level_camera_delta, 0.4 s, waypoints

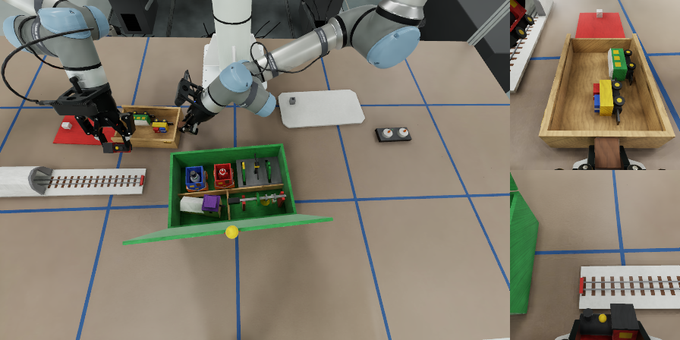R -379 588 344, 1 90 -44, -100 0 -2, 62. L -219 670 471, -64 76 1, 2 0 100, 27. Camera 707, 4 91 42, 100 -5 0

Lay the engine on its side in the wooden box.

R499499558562502500460 L500500500500500500473
